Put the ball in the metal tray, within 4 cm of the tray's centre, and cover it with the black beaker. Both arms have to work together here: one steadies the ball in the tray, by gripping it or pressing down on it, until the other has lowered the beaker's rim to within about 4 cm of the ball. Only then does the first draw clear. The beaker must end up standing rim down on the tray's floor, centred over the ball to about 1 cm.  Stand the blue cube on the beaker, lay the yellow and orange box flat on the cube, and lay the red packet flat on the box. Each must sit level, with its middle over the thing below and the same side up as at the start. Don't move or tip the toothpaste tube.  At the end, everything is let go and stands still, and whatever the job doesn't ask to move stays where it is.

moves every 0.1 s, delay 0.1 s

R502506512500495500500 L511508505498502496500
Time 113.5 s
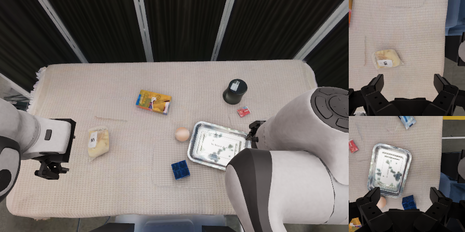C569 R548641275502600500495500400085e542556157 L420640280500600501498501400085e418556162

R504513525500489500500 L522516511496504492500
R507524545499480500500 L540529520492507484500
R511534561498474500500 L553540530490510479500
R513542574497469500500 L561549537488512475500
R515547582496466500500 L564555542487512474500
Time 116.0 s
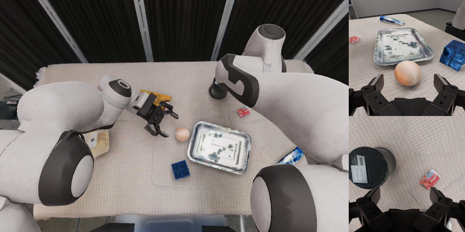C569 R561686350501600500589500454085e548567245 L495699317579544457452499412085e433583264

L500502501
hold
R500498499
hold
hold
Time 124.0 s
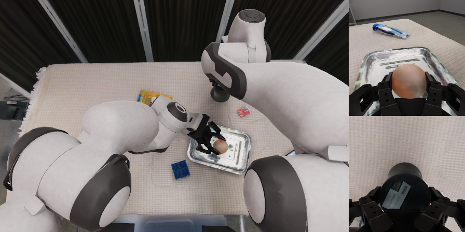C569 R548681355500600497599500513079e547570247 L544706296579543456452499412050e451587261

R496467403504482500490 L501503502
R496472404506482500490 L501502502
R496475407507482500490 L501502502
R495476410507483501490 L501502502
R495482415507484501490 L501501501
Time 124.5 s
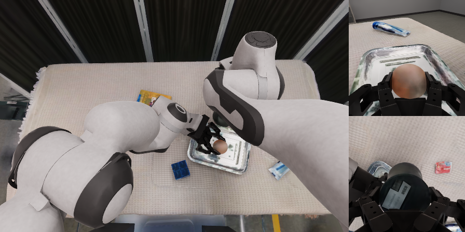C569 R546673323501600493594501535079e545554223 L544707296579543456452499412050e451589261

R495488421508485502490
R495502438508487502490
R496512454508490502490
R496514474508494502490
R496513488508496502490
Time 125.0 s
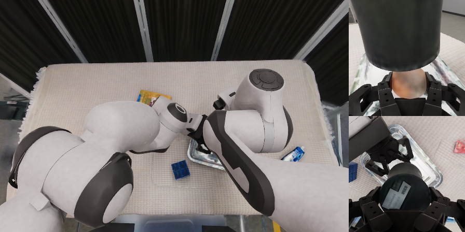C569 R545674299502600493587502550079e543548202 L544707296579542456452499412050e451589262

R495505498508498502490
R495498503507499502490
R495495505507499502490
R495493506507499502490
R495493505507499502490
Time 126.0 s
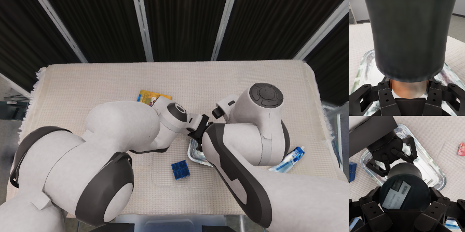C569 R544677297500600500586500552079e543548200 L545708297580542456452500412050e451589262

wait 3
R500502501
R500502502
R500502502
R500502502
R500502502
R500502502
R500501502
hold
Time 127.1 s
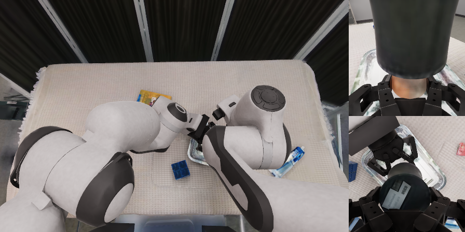C569 R544676297500600501586500552079e543548198 L545708297580542456452500412050e451589262

hold
R500500502
R500499502
R500499502
hold
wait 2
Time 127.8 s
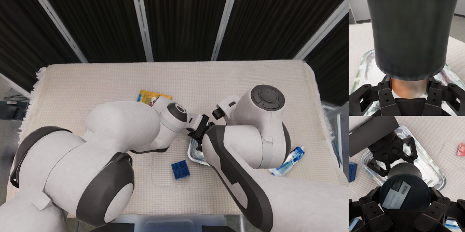C569 R544676297500600501586500552079e543548199 L545708297580542456452500412050e452589262

hold
hold
L500500500500500501535
L500499500500500501535
L500499500500500501535
L500497501500500500528
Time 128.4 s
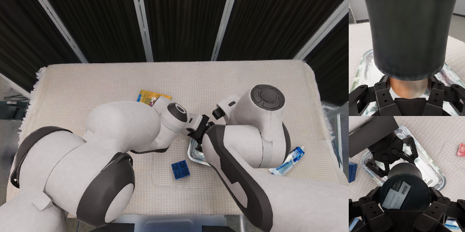C569 R544676297500600501586500552079e543548199 L545708296579542456452500412062e452589262

L490492508500500500519
L479488514501500500510
L464483522
L453476527
L444472533500501505500
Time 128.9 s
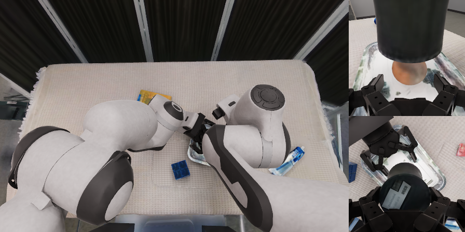C569 R544676297500600501586500552079e543548199 L539709300579544457452500412085e450589262

L439471535500502512500
R500508502 L436472540501503523500
R499516506 L436472543502504530500
R499525507 L437473547504503534500
R499531509 L438476549505502537500
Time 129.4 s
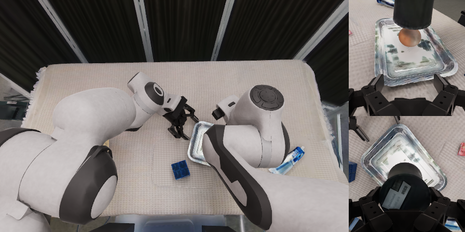C569 R544678297500600500586500552079e543548201 L513704316564564457451492413085e445583261

R499535508 L438479549506501538500
R499536507 L438483549506501538500
R500533506 L437484550507500538500
R500530505 L435485551508499538500
R501521504 L435488552509498538500
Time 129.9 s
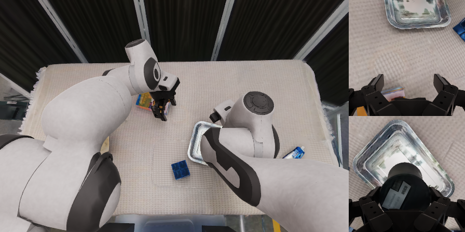C569 R543689298499600499586502552079e544550211 L488698335525590466456479413085e447580257

R501514503 L436491553510498537500
R501508502 L440497551510498535500
R502505502 L443502549510498534500
R502504502502500498490 L455511540509498528500
R502504501 L465517532507498523500
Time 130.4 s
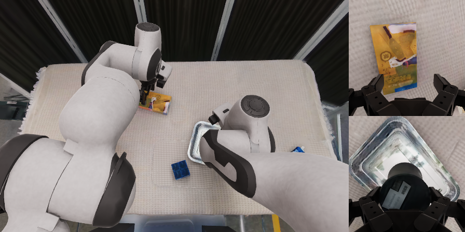C569 R543694298498600498586502552079e544551215 L464696353483597480467475409085e452585258

R502504500502500498490 L480514521505498515500
R502503500502500498490 L489509515504498509500
R502503500502500498514 L495502512503498505500
R502503500503500498506 L496497510503498503500
R502503500503500498506 L496496509502498502500
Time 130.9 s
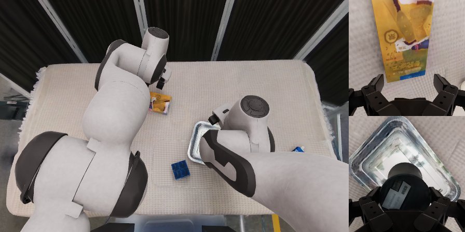C569 R543694298498600498586502552081e544551216 L458701358469594484471474408085e456591261

R502503500502500498500 L496496508502498501500
R502503498 L497498506
R501502498 L498500504
L499501502
hold
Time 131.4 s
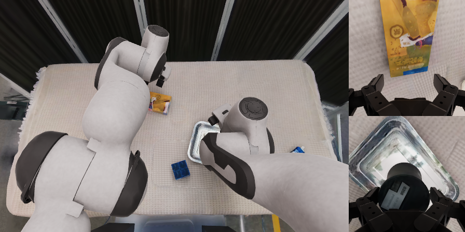C569 R544695298500600500586500552085e544551216 L458699360468594485472476407085e456592261

hold
hold
L501500498
L502500498
L501499498
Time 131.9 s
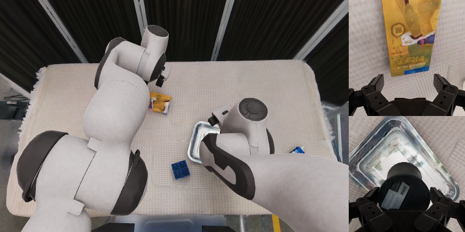C569 R544695298500600500586500552085e544551216 L457700360468594485473476407085e456592261

R505498491 L501499498
R511497483 L500499498
R516491474 L500499498
R520485469 L500498499
R512468466 L500498499
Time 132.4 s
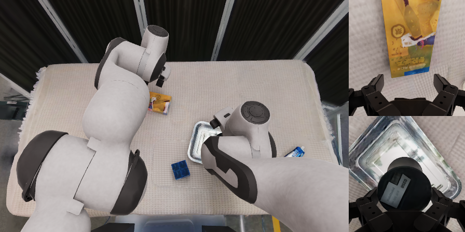C569 R546695294500600499586500551085e544551213 L458700360469594485473476407085e456592261

R501455465502500500500 L500498499
R470458465501503501500 L500499498
R443466465500507501500 L500499498
R421477465500509501500
R411485466499510501500
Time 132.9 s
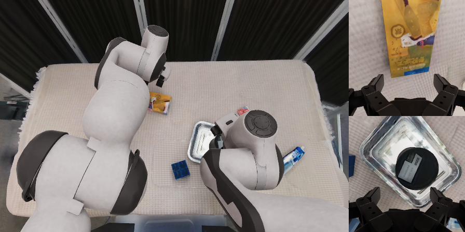C569 R540685286501600502588498547085e542548196 L458700360469594485473476407085e456592261

R414493467498511501500
R421499470498512502500
R433512474498512502500
R442523478497512502500
R460534486498510502500
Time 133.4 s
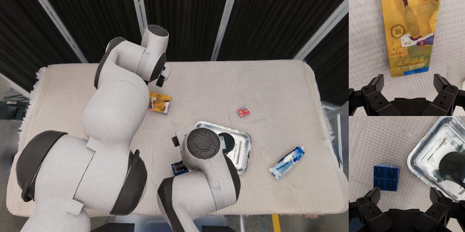C569 R509684276502600502593498536085e538548190 L458700360469594485473476407085e456592261

R472542491498508502500
R485534496497506502500
R493523498497503501500
R496511502
R497503504
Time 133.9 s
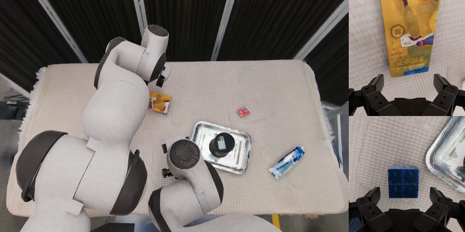C569 R501695272501600500596499528085e535549200 L458700360469594485473476407085e456592261

R497499505
R497499505
R497499504
R498500502
hold
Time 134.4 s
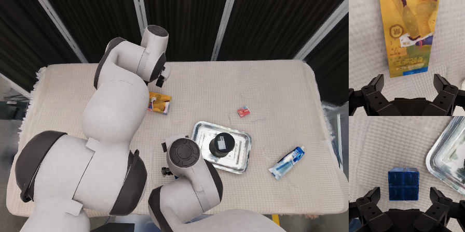C569 R501695274500600501596500528085e535549202 L457700360469594485473476407085e456592261

hold
hold
hold
hold
hold
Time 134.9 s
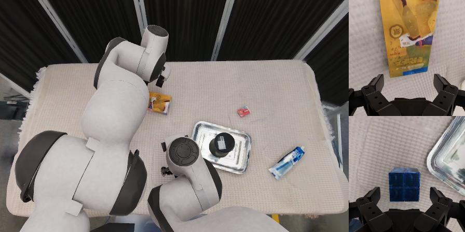C569 R500695274500600500596500528085e535549203 L457700360469594485473476407085e456592261

hold
R499506501
R498513502
R497520503
R496525504
R495527505
R495527504
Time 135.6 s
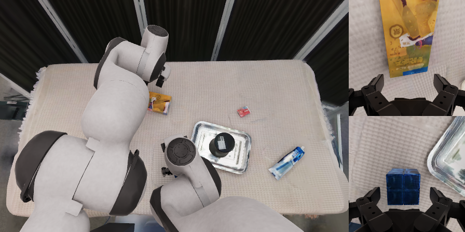C569 R501700274502600499596498529085e535550208 L457700360469594485473476407085e456592261

R496521503
R497515503
R498509503
R499505503
R500502503502500502460
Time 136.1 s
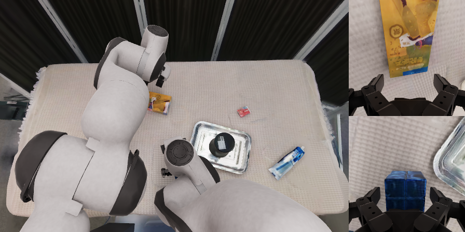C569 R500706273502600498596499528085e535552217 L457700360469594485473476407085e456592261

R500501503502500502460
R500501504502500502460
R500501504502500502460
R500501503502500502460
R501502502502499502460
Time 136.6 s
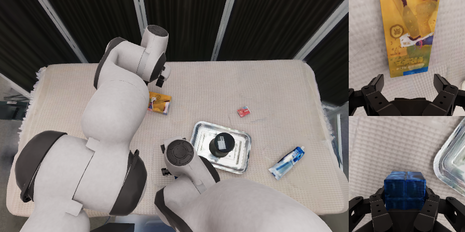C569 R500706274501600499596499528058e535552217 L457700360469594485473476407085e456592261

R501502500501499501460
R501502499501499501460
R501502498
R501502498
R501502498
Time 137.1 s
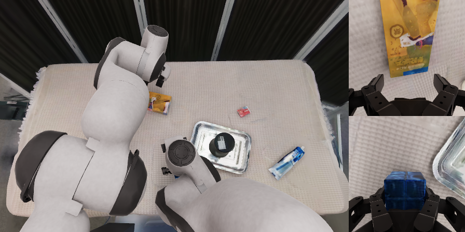C569 R499706275500600500596500528058e535552216 L457700360469594485473476407085e456592261

R501502498
R501502498
R501502497
R502489498500502500490
R502475498500506500490
R507453501500513500490
R512433502500518499490
R525422508500522498490
R534419513501525498490
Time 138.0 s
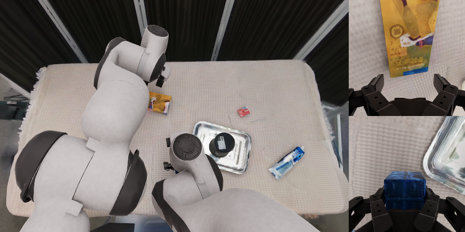C569 R502697277499600499599501514058e535550208 L458700360469594485473476407085e456592261

R549431519500528498490
R560445524500530499490
R565462526498529500490
R565474528497528500490
R561485528497526500490
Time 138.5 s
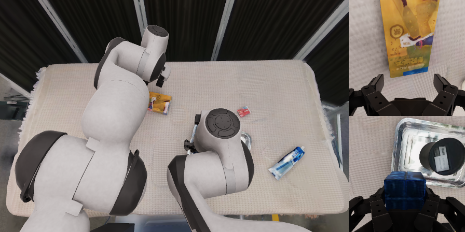C569 R522677287500600503598501481058e538548190 L458700360469594485473476407085e456592261

R558491528497525499490
R544502523496520499490
R532511519496517500490
R516510512496511500490
R504506508497506500490
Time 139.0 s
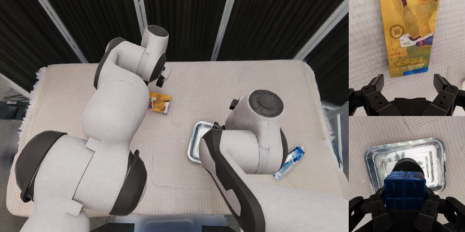C569 R543677296500600502589501455058e540548196 L458700360469594485473476407085e456592261

R498501505498503499490
R496496504
R497494503
R496494503
R496495502
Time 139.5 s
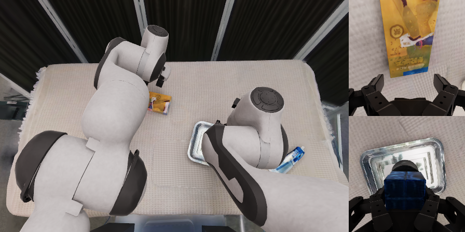C569 R544678297500600500588501452058e541548201 L458700360469594485473476407085e456592261

R496496500
R497498498
R499499496
R500499497
R501499498
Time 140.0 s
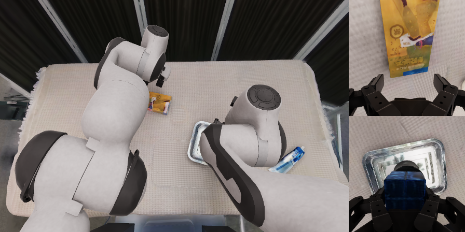C569 R543678298500600500588500452058e541548200 L458700360469594485473476407085e456592261

R501499499
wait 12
R501504501 L499507501
R501508503 L498515501500501501500
R501510503 L497520498
R501513503 L497522496
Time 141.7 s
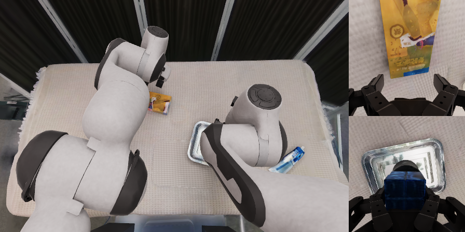C569 R543677298501600500588499452058e541548200 L457701360468594485472476407085e456592261

R500513503 L497516491501499499500
R499512503 L497508487502498499500
R499511504 L497503484505497498500
R499509504 L498500482507497497500
R499509504502500500527 L499500481510497496500
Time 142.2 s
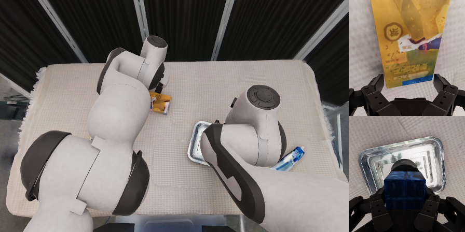C569 R544679297501600498588498452058e542548202 L455708358468594488473479406085e457593261

R499508504502500500527 L499501481512497495500
R499495504502500501527 L500505485513497495500
R499481504502500501522 L500508488514498495500
R513469504502500501513 L500506489510498496500
R528460503 L500502489505498497500
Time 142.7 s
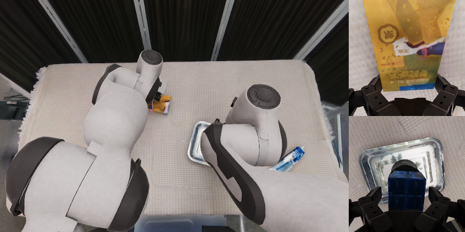C569 R544677297501600498588498452083e541548200 L455711356473596504474496404085e458586256

R552465503 L500498491
R570475502 L501495494
R581485502 L502494495500499499460
R585492503 L502495496500499499460
R583495505 L504483495500502499460
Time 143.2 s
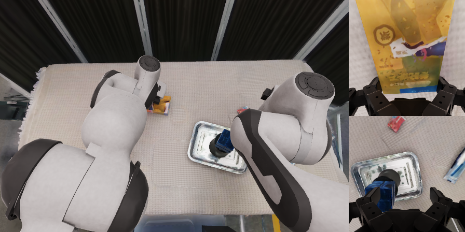C569 R566665297501600501587499451085e543548194 L455712355474596507474500403081e457584255

R580496507 L505471495500505499460
R576498509 L515453492499510499460
R573500511 L523440487499514498460
R561502511 L537437478497518498490
R551503511 L546438470496520498490
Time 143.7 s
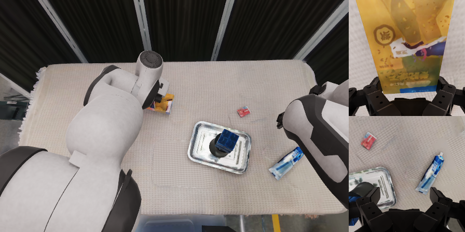C569 R596661297501600501587500450085e548548198 L460700354476596511466502406080e455577249

R531505510 L554447464496521499490
R516507509 L559456462496522499490
R505508508 L561463461496522500490
R501507506 L561466462497522500490
R501507505 L560467464497521501490
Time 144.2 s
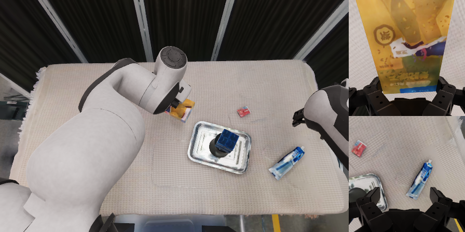C569 R606660298501600500587500450085e551549203 L483682342482597515443502418080e453566237

R500506505 L559466465497521501490
R500506505 L559466466498521502490
R500505504 L559465468498521502490
R500503503 L559464469498521502490
L560464472499521502490
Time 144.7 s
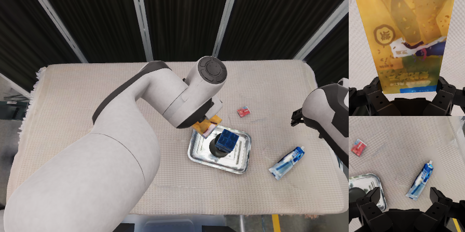C569 R606662299500600499588499452085e552549205 L508671328487597519424503435080e452561228

L560467474499521503490
L559472475500521504490
L556487478500522504490
L553501480500522504490
L537518489500519504490
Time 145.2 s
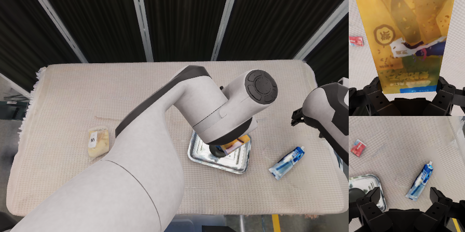C569 R607662299500600499588499452085e553549205 L531661315492597524410503457080e454560224

L524531499500515504490
L513527508500510503490
L507519512500506502490
L505508512500504501490
L505501512501503501490
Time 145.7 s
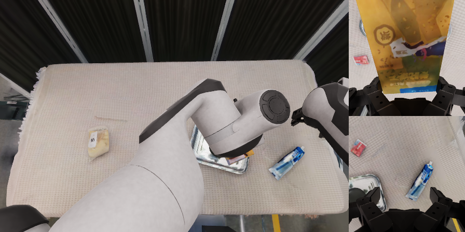C569 R606662299500600499588499452085e553549205 L538669310492597524405500470080e458562224

L505498512
L505498512
L504500510
L503502507
L502503503
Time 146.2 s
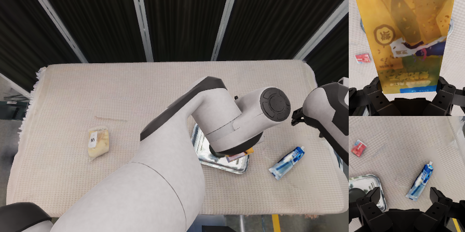C569 R606662299500600500588500452085e552549205 L539668313493596526404500472080e459563225

L502502500
hold
L500499498
L498498499
L497498499
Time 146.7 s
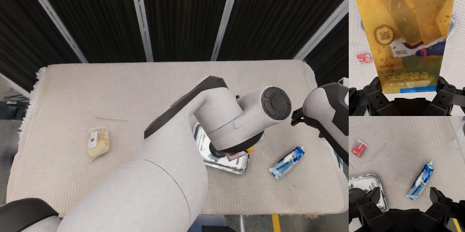C569 R606662299500600500588500452085e552549205 L540669314493596526404500472080e460564226

L497499499
L497499498
L498499498
L499498498
L499498499
L499498499
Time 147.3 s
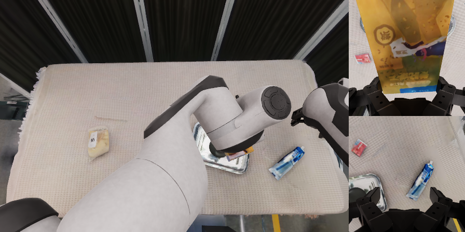C569 R606662299500600500588500452085e552549205 L539669314492596525404500472080e460564226

L499503502
L499508505
L499511505
L499515506
L500515504
L501513503
L502510502
L503508501
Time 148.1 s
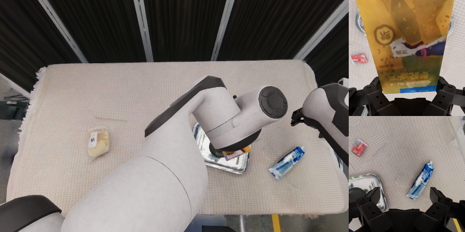C569 R606662299500600500588500452085e552549205 L538672314491597524404498471080e460565227

L503507502501501498514
L503507502501501498505
L503507502501501498505
L503507502
L503507502
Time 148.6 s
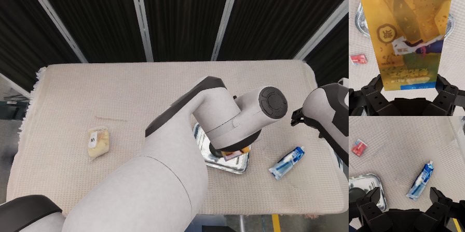C569 R606662299500600500588500452085e552549205 L538672314491597524404498471085e461565227

L502507502
L501506501
L500504501
hold
hold
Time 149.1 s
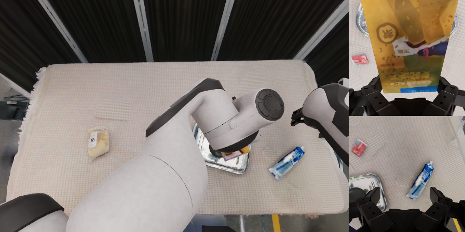C569 R606662299500600500588500452085e552549205 L538674315492596525404500472085e461565228

L497495507
L494491515
L491484524
L490477530
L480469525
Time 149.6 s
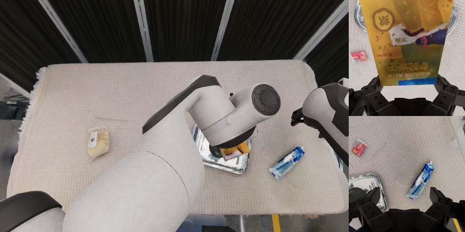C569 R606662299500600500588500452085e552549205 L537672319493596526404500473085e460565228

L471463517
R493509510500505500500 L452470492497499501500
R486518519500509500500 L437477471497499501500
R474534536500517499500 L424486453497499501500
R465547550500523499500 L417490444
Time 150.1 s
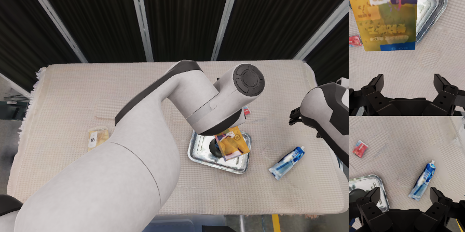C569 R604663301500600500586500448085e553550207 L524664324493596527404501472085e452561227

R458558560500527499500 L417492441
R457562566500529500500 L417493441
R460562568500530500471 L421493444
R463561568500530500471 L425494447
R468560565500528500474 L438494455
